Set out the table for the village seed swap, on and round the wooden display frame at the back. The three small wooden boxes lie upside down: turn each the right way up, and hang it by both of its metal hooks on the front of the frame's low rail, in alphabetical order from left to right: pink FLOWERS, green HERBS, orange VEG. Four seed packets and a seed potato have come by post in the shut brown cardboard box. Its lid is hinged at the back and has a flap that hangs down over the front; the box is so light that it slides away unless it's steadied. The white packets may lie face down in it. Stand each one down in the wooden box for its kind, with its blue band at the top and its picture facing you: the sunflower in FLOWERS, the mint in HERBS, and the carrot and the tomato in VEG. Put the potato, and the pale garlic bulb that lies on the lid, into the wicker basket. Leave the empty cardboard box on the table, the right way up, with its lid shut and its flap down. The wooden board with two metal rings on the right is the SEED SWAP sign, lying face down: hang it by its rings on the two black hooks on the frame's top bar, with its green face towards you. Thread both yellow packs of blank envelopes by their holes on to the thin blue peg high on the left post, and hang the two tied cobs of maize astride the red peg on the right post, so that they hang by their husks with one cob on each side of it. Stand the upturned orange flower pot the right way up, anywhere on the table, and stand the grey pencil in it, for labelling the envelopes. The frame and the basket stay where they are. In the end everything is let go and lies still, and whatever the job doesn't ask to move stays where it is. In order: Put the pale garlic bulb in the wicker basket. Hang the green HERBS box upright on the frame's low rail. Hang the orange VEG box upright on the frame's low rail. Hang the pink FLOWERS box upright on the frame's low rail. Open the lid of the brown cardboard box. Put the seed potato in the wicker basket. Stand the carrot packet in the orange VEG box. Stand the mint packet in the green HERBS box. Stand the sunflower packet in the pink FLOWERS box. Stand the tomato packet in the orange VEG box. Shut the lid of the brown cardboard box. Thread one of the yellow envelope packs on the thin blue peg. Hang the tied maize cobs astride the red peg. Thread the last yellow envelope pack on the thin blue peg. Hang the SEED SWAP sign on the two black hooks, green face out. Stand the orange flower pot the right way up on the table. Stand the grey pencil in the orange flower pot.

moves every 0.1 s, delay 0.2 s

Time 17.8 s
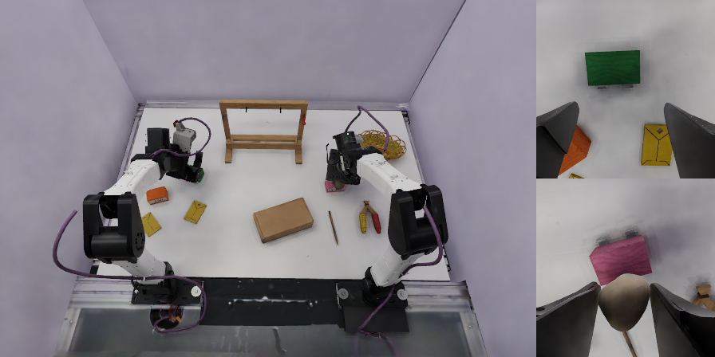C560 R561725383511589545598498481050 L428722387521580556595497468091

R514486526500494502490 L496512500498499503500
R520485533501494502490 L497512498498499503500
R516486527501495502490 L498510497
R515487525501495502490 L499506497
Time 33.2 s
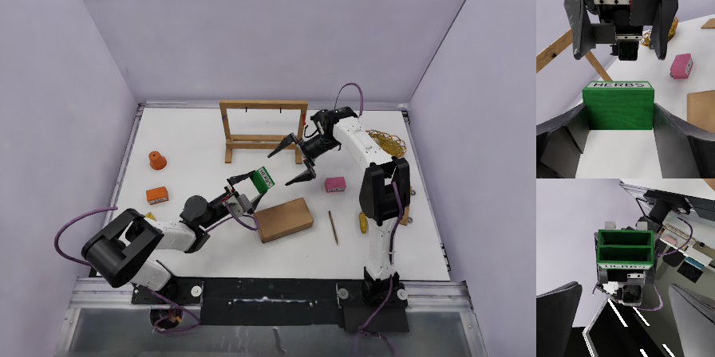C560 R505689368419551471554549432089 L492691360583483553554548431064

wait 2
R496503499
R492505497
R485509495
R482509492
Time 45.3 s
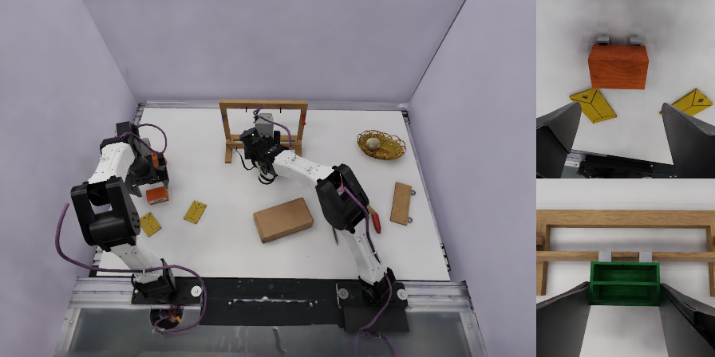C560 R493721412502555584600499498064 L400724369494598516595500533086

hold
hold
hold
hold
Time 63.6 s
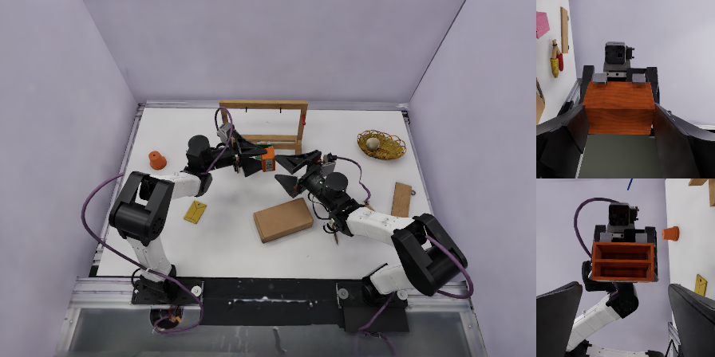C560 R505688372435507576503600493088 L496689379595501532498400509064

R495499506
R492499509
R490499511
R489498511
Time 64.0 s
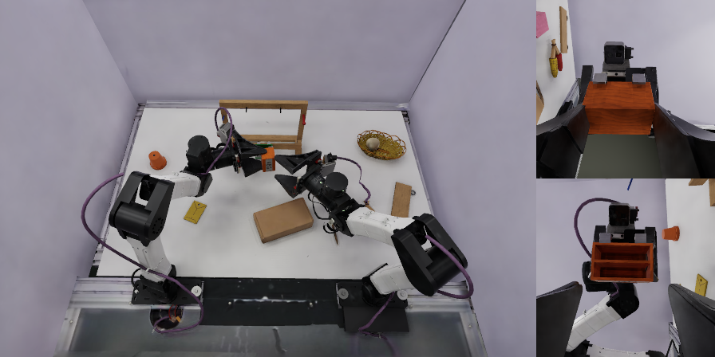C560 R505688372435507576502600492088 L496689379595501532498400509064

R488494512
R488492511
R487493512
R488494511
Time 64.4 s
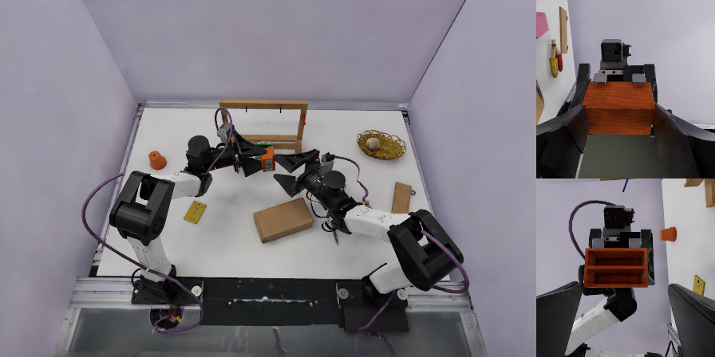C560 R504690374435509576503600491088 L496689379595501532498400509064

R488494510
R490493508
R491492507
R492493506
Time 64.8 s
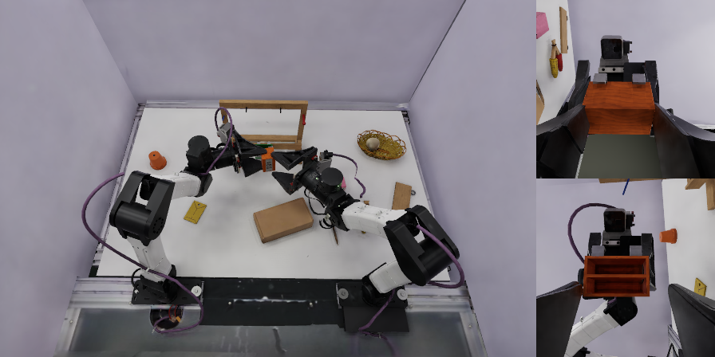C560 R502690376435509576503600491088 L496689379595501532498400509064

R492493506
R492494505
R492494505
R494495504
R496497502
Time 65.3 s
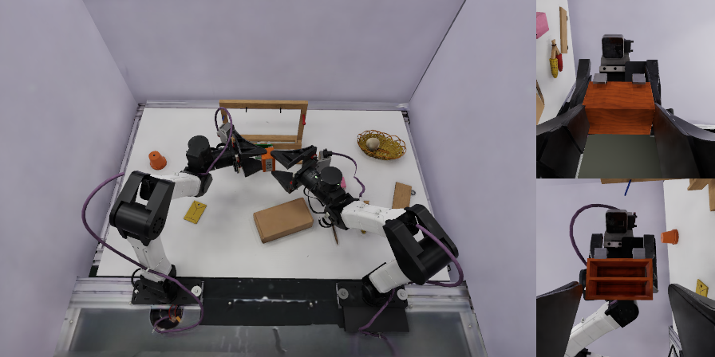C560 R502689376435508576503600491088 L496689379595501532498400509064

R498498500
R499499500
hold
hold
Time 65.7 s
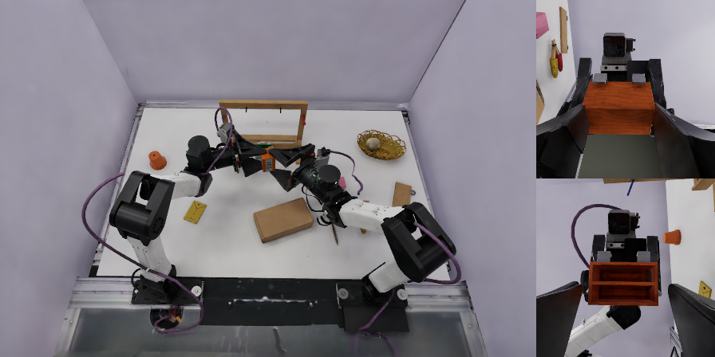C560 R500688377435508575503600492088 L496689379595501532498400509064

hold
R500499500500500500462
R500499500500500500462
R500499500500500500473
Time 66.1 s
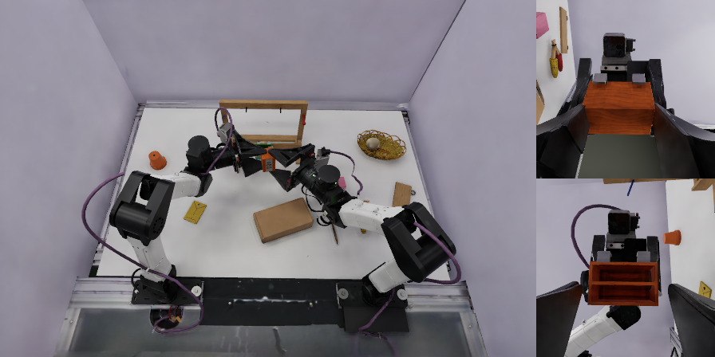C560 R500688377435508576503600492082 L496689379595501532498400509064

R500500500500500499487
R500500500500500500487
R500500500500500500487
L500500500500500500524
L500500500500500500524
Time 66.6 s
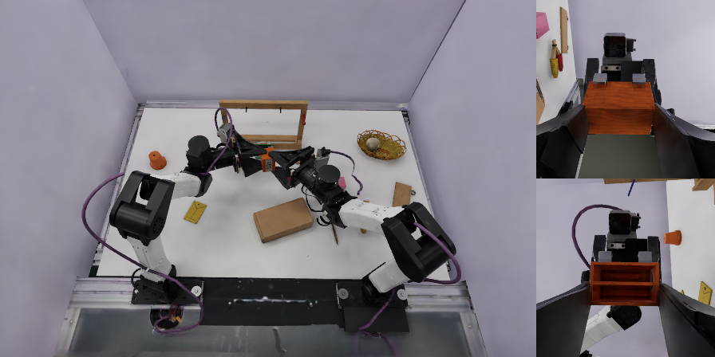C560 R500688377435508576502600492064 L496689379595501532498400509064

L499500500500500500521
hold
R505500495 L492500497
R509499490500500499490 L485500495
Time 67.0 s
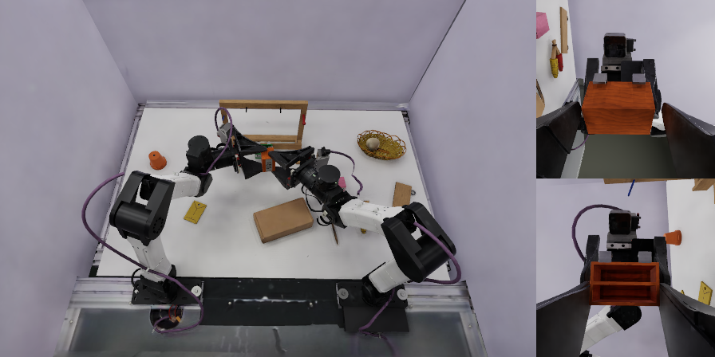C560 R500688377435508576502600492064 L496689379595501532498400509086

R512504494501500492490 L472500489502500503500
R514509498501501485490 L463496484505501506500
R512510500502500486490 L472491485506502505500
R512514507502501481490 L477491484510502511500
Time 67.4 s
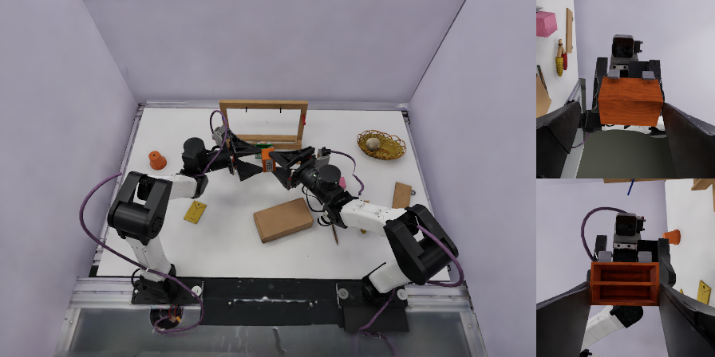C560 R501688376435509576505600492064 L490692379594503534499401512087

R512514515503501478490 L483497483512503516500
R512515519504501473490 L479502482513502522500
R513518521504501471490 L475502483515501524500
R514526521502502468490 L474504485515500526500
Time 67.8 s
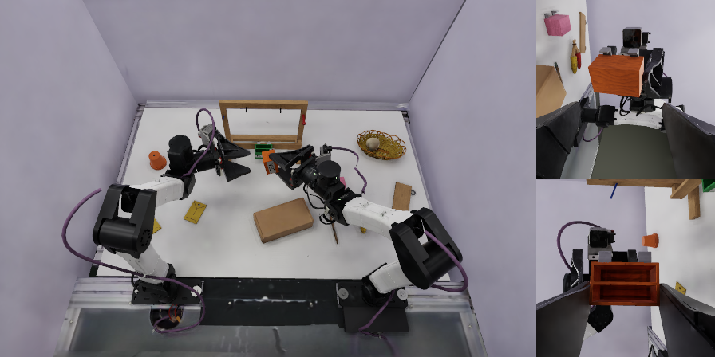C560 R502690378437518576520598494064 L482690376593509535509400503087

R515533521501502467490 L475505486515500526500
R517536522500503466490 L474507486514500527500
R518536521501503465490 L473508487514499528500
R519533522501503465490 L472507487515499528500
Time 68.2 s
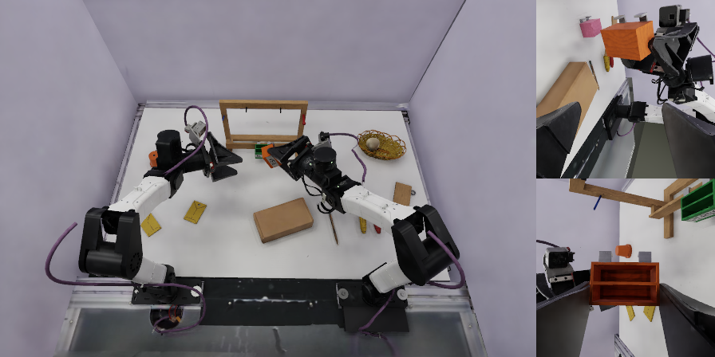C560 R503692384444529577544590498064 L474690373589524539530405488087

R519531521501503466490 L471505486515498528500
R518530520501502466490 L470504486516498528500
R518530519501502466490 L470502487516498528500
R518530518501502466490 L470501488516498528500
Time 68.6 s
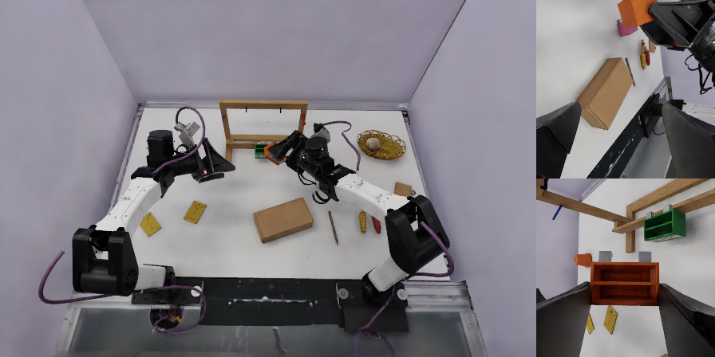C560 R506699392456542579568573499064 L466692370580539545553418477087

R516529517501502466490 L470500489516498528500
R516528517501502466490 L469500490516498528500
R516526517501502466490 L468499490516498528500
R518525517502502466490 L467500490516498528500
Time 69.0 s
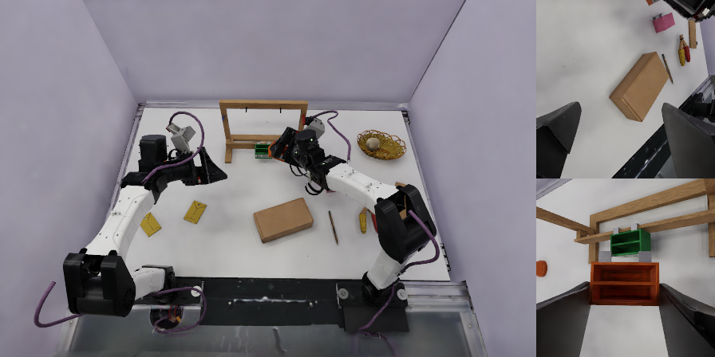C560 R509705398471551581586551499064 L458693366568550553571438468087

R519524517502502466490 L467502489516497527500
R519524517501502467490 L467504488515497527500
R518524517501502470490 L468507488513497526500
R516518512500502477490 L475506491509498521500
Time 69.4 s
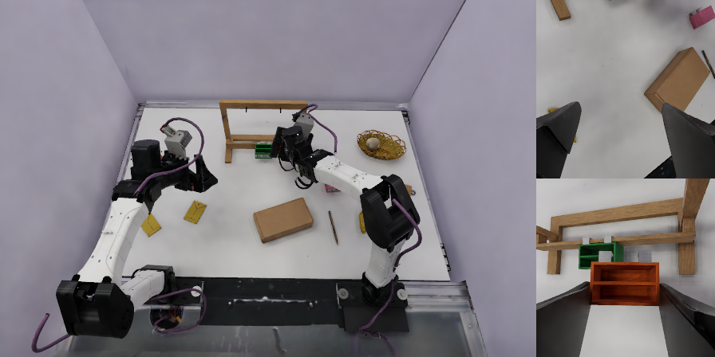C560 R511710405486555583597525499064 L450692364554555564584463460087

R514517509500502483490 L480506493506498517500
R511515507500501489490 L484506494504498513500
R509513508500501492490 L487506494503499511500
R507513507500501494490 L490504494503499509500
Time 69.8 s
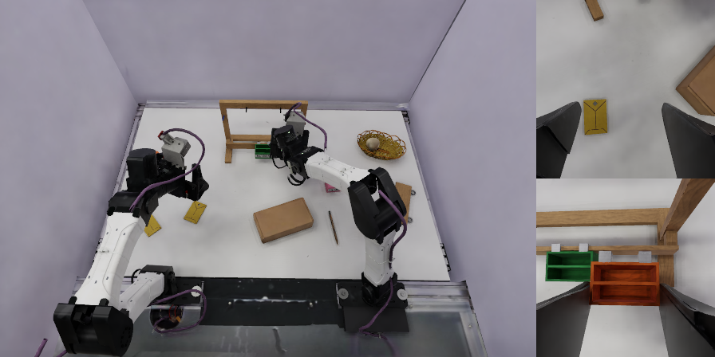C560 R513716409498556583600506499064 L443693362543556571590484459087

R506510509501501496490 L491502495503499508500
R506507510501501497490 L492502495503499508500
R506506511 L493501495503500507500
R505506511 L494501495503500507500
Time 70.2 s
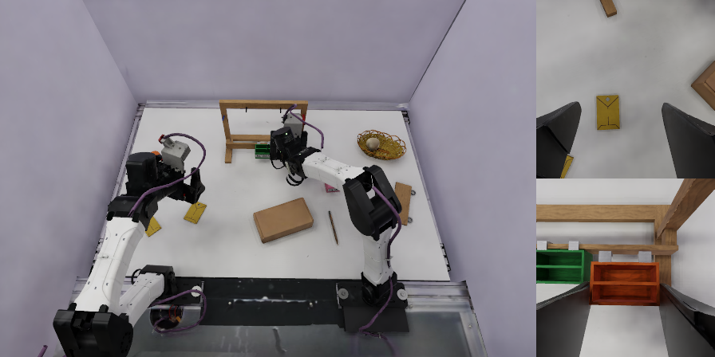C560 R514720410500557582600501499064 L440694361537557573591492460087

R505505508 L496501495502500505500
R506503507 L498501496501500503500
R507501506 L499501497
R507500505 L499500497
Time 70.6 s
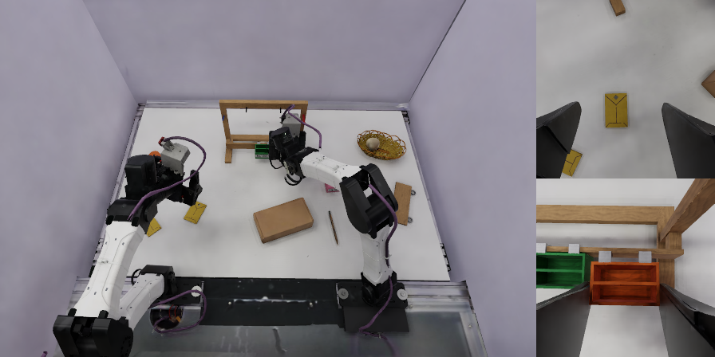C560 R513721411500557582600501500064 L438694360534557575592497461087

R507501505 L500500497
R507501505 L500500497
R507501504 L500500498
R507502504 L500501498
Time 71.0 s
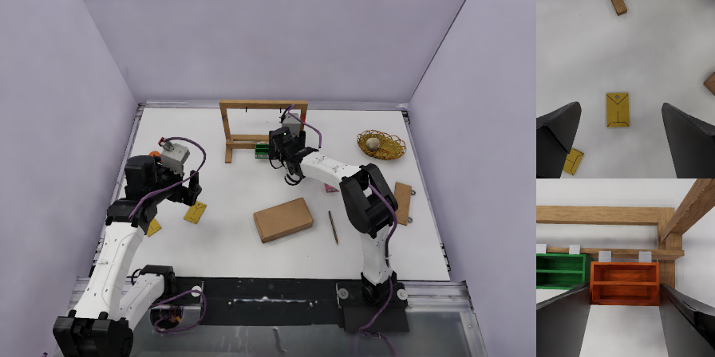C560 R513721411500556583600501500064 L438694360533557575592498461087

R506501502 L501502499
R503501501
hold
hold
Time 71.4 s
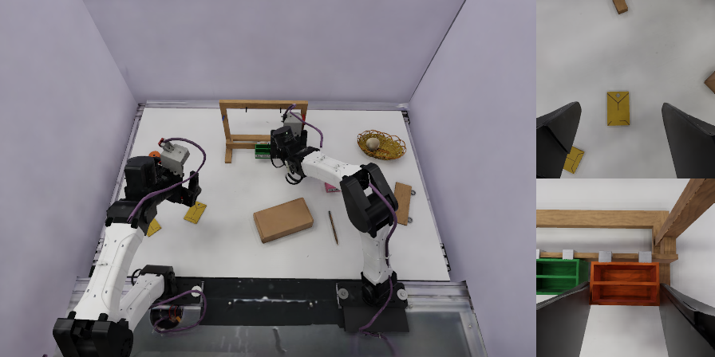C560 R514721413501556583600500499064 L438694360533557575592499461087

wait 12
R500503500
R500504501
R500506502
R500506503
R500505503
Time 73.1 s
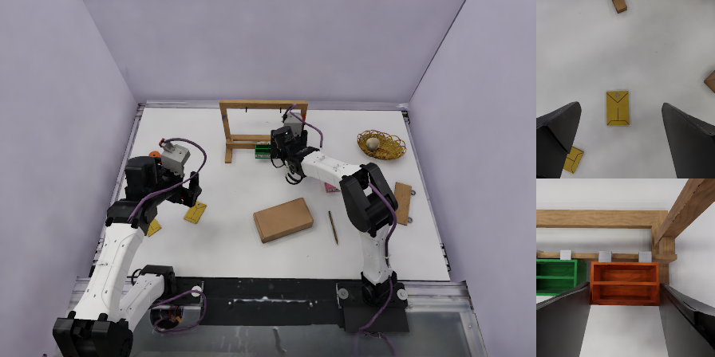C560 R515722413501556583600499499064 L438694360533557575592499461087

R500504504
R500505503
R501506503
R501508502
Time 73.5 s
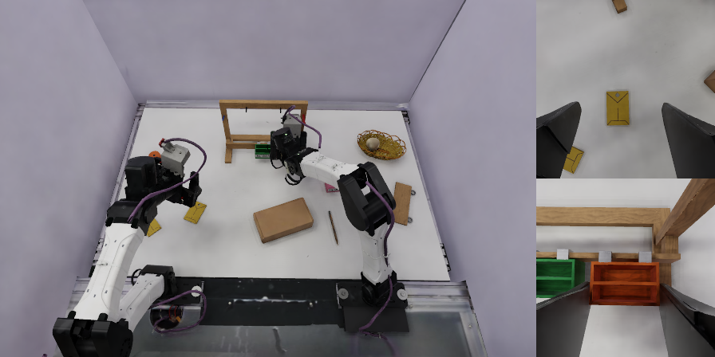C560 R514724413502556583600499499064 L438694360533557575592499461087

R502510501
R503511500
R504511499
R504508498
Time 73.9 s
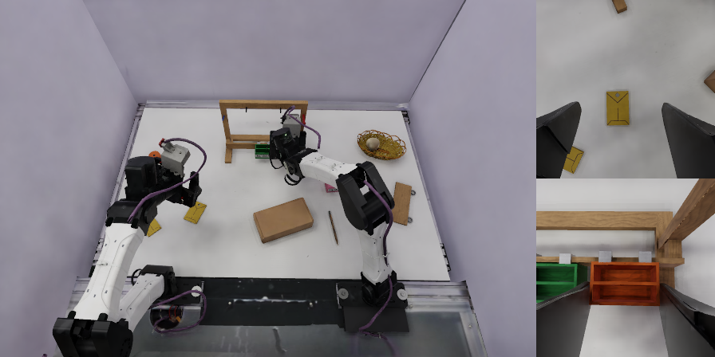C560 R514725414501555583600500499064 L438694360533557575592499461087

R504506498
R504506498
R504507497
R504507497
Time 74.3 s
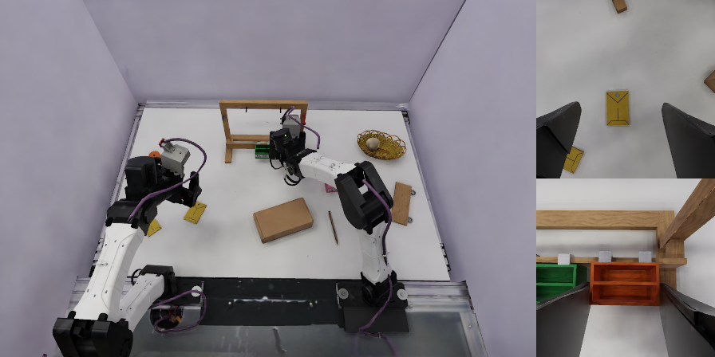C560 R514725415501555584600500499064 L438694360533557575592499461087

R504506498
R503504499
R502503498
R500501499
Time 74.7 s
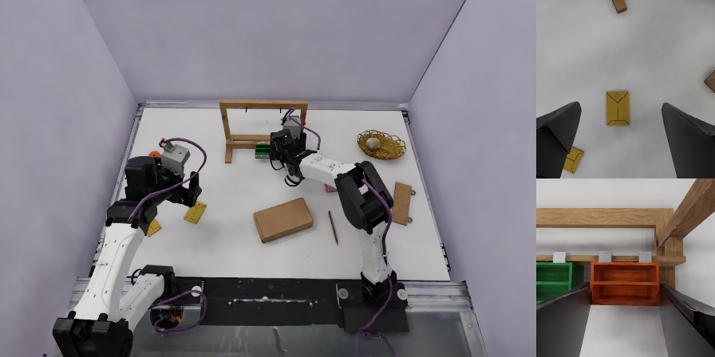C560 R514726414501555583600500498064 L438694360533557575592499461087

R499501498
R499501498
R499501498
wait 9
R500501499500500500516
R500501499500500500516
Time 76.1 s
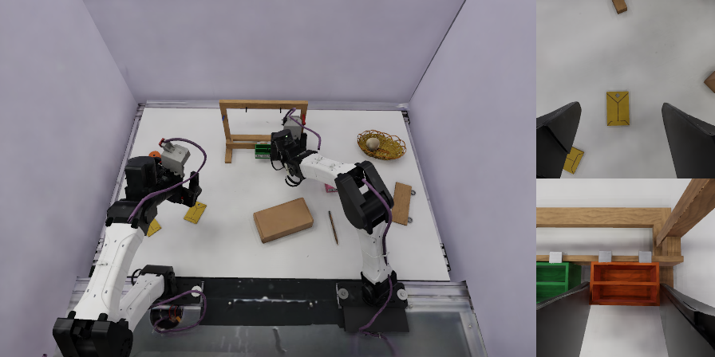C560 R515727414502555583600500498064 L438694360533557575592499461087

R499500499500500500514
R499496501
R499489497
R499484492
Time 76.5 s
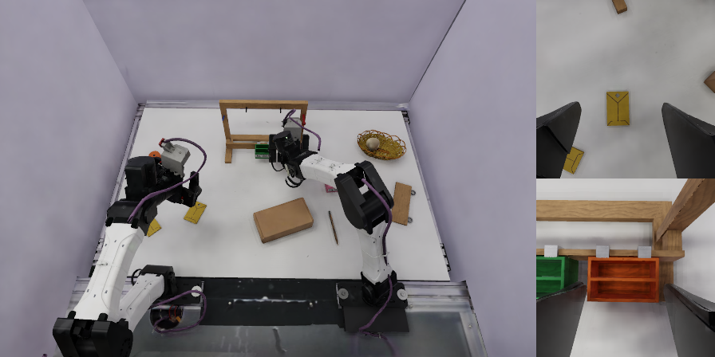C560 R515728413502557582600499499079 L438694360533557575592499461087

R499475483
R500464476
R502454473501501502500
R506452473499501502500
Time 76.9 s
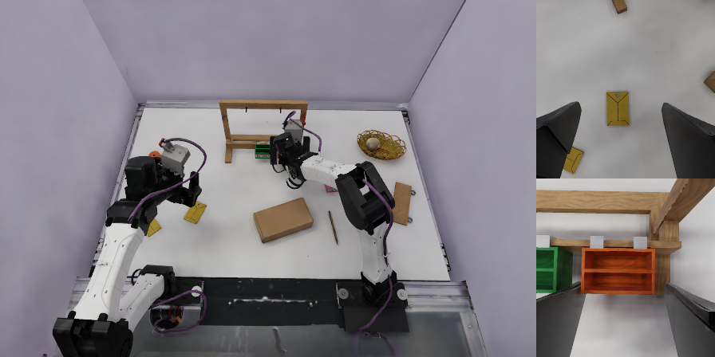C560 R516729410502559581600497499079 L438694360533557575592499461087

R521460476493501501500
R532471476486500500500
R526483481487500500500
R533484484484500500500
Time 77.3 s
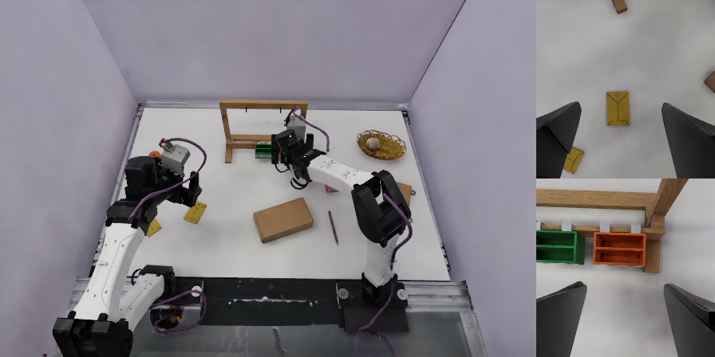C560 R518716403500561580600498502079 L438694360533557575592499461087

R533480486483499501500
R525476489487498502500
R530476488486498502500
R532482484483496501500
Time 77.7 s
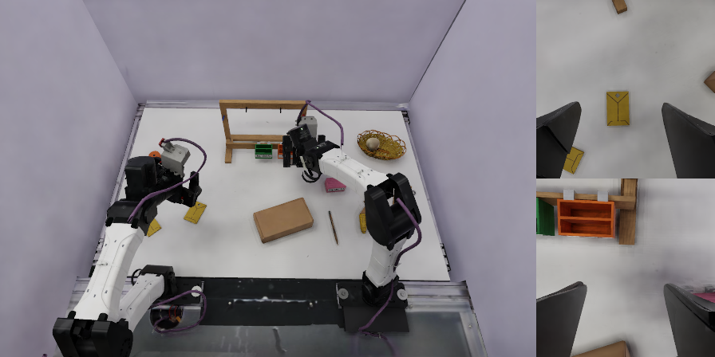C560 R528716397502574567600496502079 L438694360533557575592499461087

R525485487486496501500
R529492486485496500500
R530500483483496500500
R525500486486496500500
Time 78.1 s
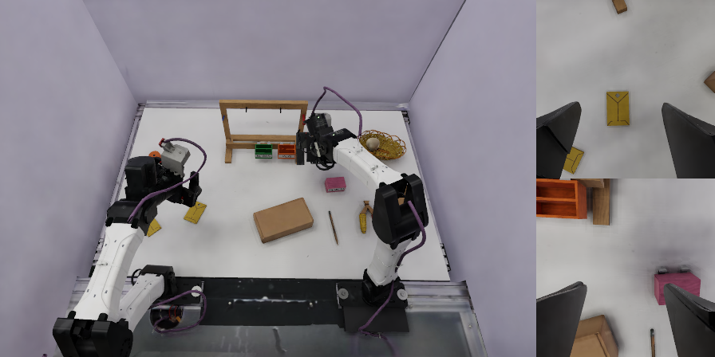C560 R538714394501584554600497503079 L438694360533557575592499461087

R528505488485496500507
R525511489485496500507
R523515490485496500505
R518512493488497500500
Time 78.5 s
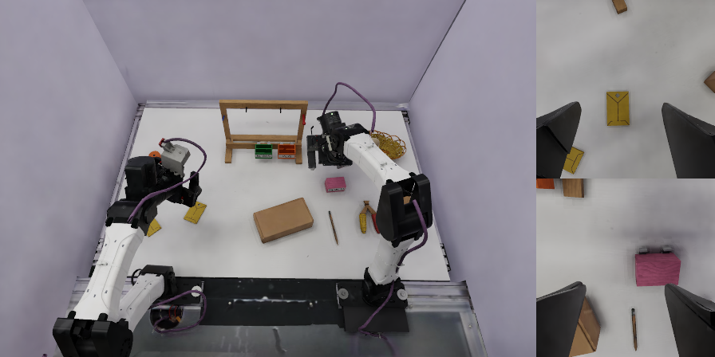C560 R547715389500591541600497506083 L438694360533557575592499461087

R514509494491497500500
R511504497493497501500
R511503499494498501500
R511504499494499501500
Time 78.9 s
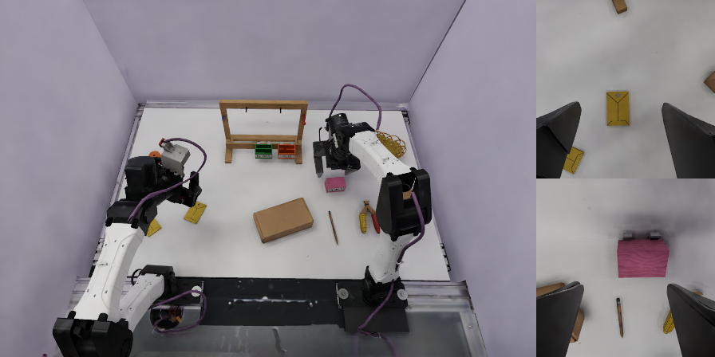C560 R553721385500596529600497509085 L438694360533557575592499461087

R510504500495499500500
R508502500496499500500
R506501501497499500500
R506501502497499501500
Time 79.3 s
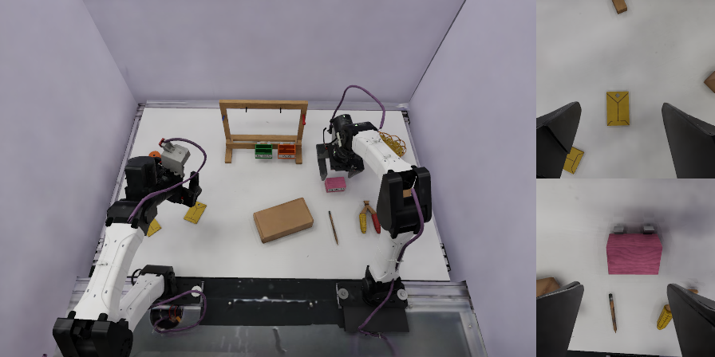C560 R556723384500597523599498510085 L438694360533557575592499461087

R507502502496500501500
R506501502497500501500
R504499503
R502497503
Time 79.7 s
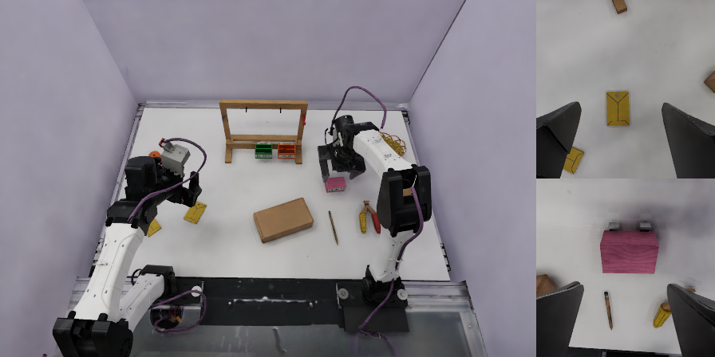C560 R558724383499598520599498511085 L438694360533557575592499461087

R501496504
R501496504
R501496504
R501497504
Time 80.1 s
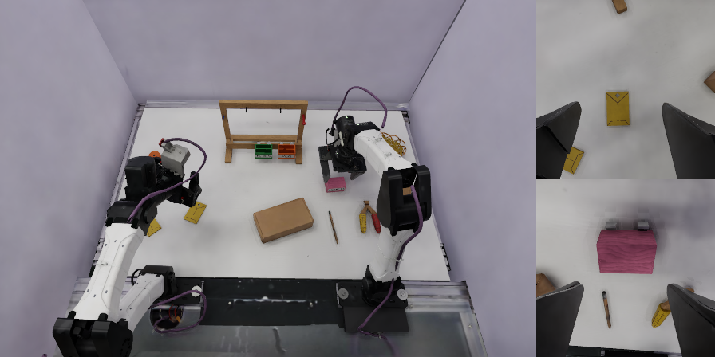C560 R558725383499598519599499511085 L438694360533557575592499461087

R501499502
hold
hold
hold
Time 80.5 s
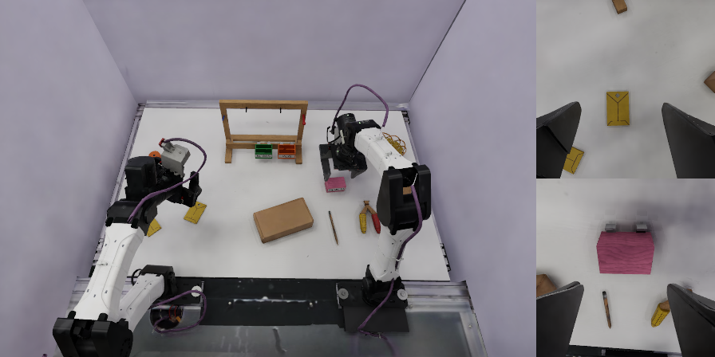C560 R559724384499598519599499511085 L438694360533557575592499461087

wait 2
R499505501
R499511503
R499519504
R499524505
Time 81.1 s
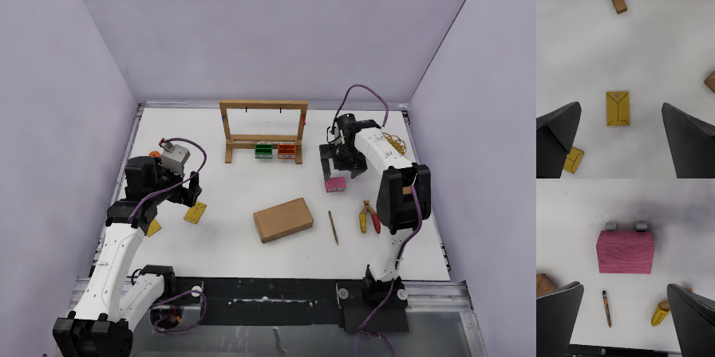C560 R559724384499598519599499511085 L438694360533557575592499461087

R499525504
R499524501
R499522500
R500518500
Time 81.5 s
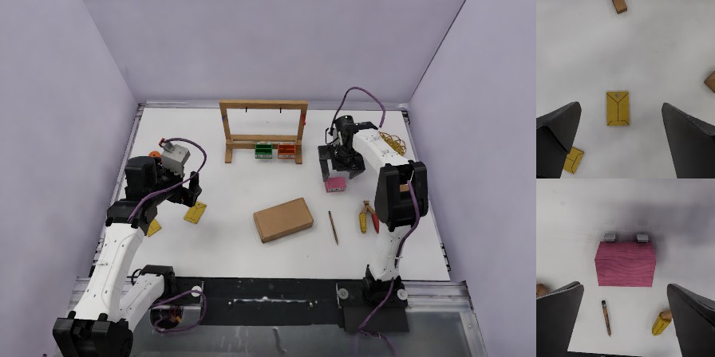C560 R558728386499598519599499511085 L438694360533557575592499461087

R500517499
R500517498
R500518498
R500518497
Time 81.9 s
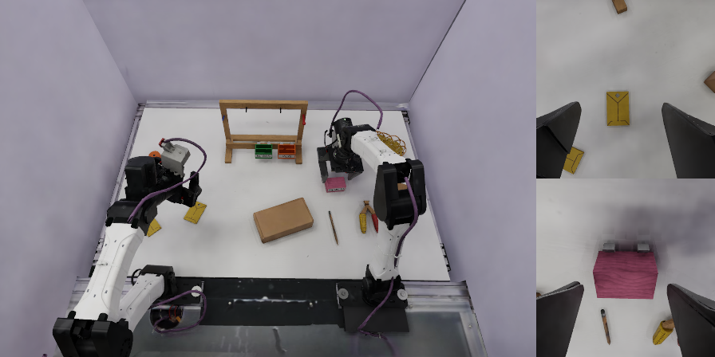C560 R558732387498598520599499511085 L438694360533557575592499461087

R500515497
R500512496
R500509496
R500509495
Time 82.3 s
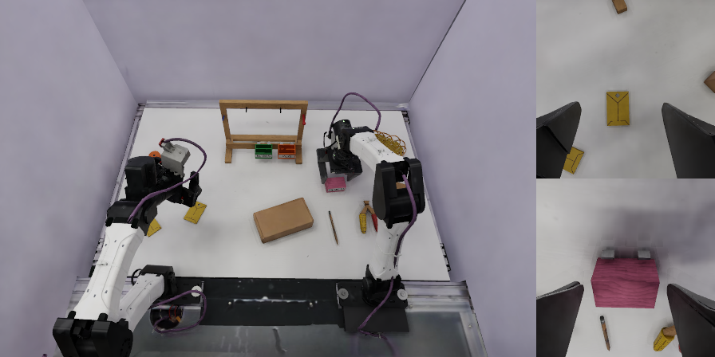C560 R558734387498598520599499511085 L438694360533557575592499461087

R501509495
R500507495
R500504498
hold
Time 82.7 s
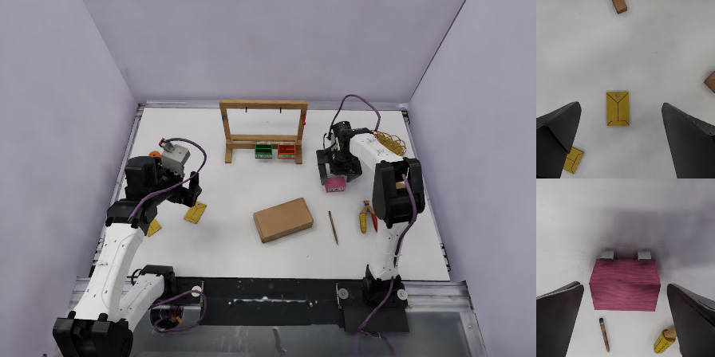C560 R558736386499598519599499511085 L438694360533557575592499461087

hold
hold
hold
hold
